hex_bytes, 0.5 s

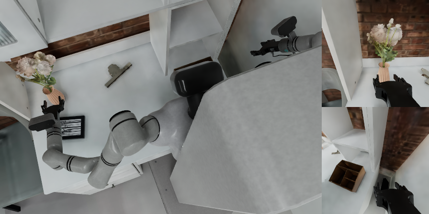R 438 984 639, -37 82 44, 75 -1 66, 64. L -496 1096 426, -30 35 89, 95 0 32, 63. Camera 1203, 0 94 34, 100 0 0

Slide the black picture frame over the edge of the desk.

80080080080080080000072187976B7246AA871000
